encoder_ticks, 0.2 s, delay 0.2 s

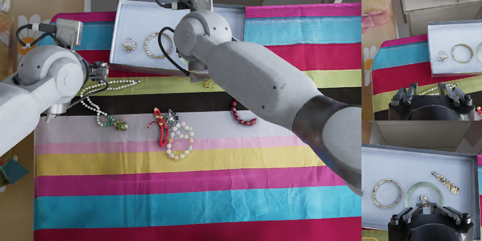R joints 24 82 -84 47 146 -34 43, 721 -45 26, 37 0 -93, 0 -100 0, 12. L joints -32 -52 82 -82 -128 33 -34, 660 176 88, 46 -10 -88, -19 -98 1, 39. Camera 170 13 1119, 33 -1 -94, -4 -100 0
2324,2981,1095,2584,3711,1665,2536,12,1679,1461,2982,1120,589,2428,1661,39

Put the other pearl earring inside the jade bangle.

2313,2987,1091,2569,3704,1666,2524,27,1626,1589,3042,1010,723,2449,1795,40
